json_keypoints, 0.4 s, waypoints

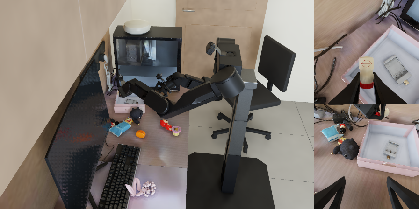R 407 -141 126, 77 27 -57, 32 -95 0, 69. L 626 -111 117, 53 -40 -75, -63 -78 -3, 21. Camera 169 1561 1217, 11 -82 -56, -99 -13 0
{"right": {"points": [313.9, -173.4, 195.2, 392.3, -99.3, 126.5, 421.1, -183.4, 126.1]}, "left": {"points": [562.2, -62.6, 206.3, 613.1, -126.6, 116.2, 638.7, -95.1, 117.4]}}

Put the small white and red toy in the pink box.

{"right": {"points": [313.3, -172.5, 195.1, 391.3, -98.1, 125.6, 420.5, -183.6, 125.6]}, "left": {"points": [542.7, -106.9, 168.5, 585.3, -172.2, 76.8, 600.6, -159.3, 76.8]}}
